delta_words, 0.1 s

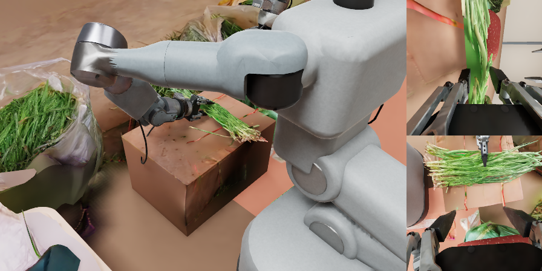R 169 629 1096, -28 93 -24, -64 1 76, 91. L 28 740 1019, 66 43 62, 33 -90 27, 33. Camera 1048, 0 65 76, 100 0 0

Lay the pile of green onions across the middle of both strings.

R right 0 tipaway 0 close 1 L left 6 down 10 near 3 tipaway 0 open 13
